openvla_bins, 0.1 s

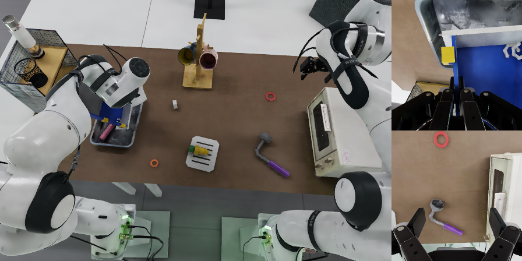R 456 -197 893, -5 39 92, 99 15 -1, 87. L -346 -152 1021, -49 13 86, -16 96 -24, 7. Camera 1045, 1 -41 -91

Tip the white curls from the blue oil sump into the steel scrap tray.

128 128 128 128 128 128 253 118 128 131 122 126 131 0
